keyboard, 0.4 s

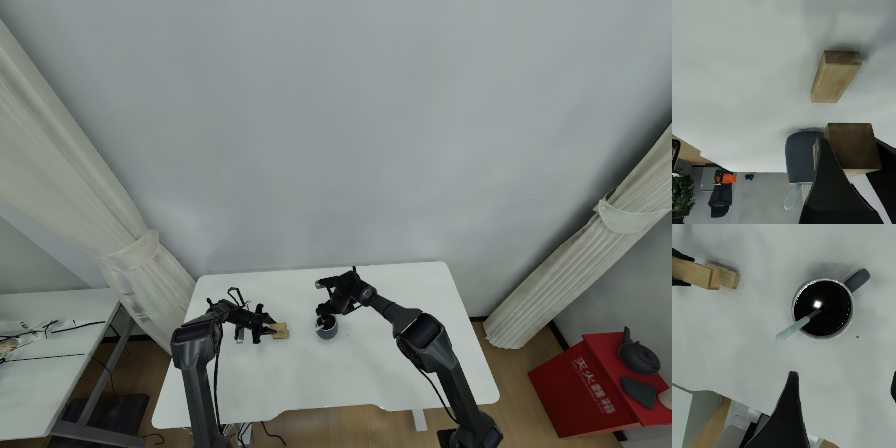R -24 913 428, -22 98 2, 90 19 40, 69. L -257 1034 431, 62 78 6, -10 1 99, 28. Camera 1117, -1 73 69, 100 1 0

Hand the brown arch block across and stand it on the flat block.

R> a6 f5 w8 i2 q16 j1 z10 L> a1 f9 x16
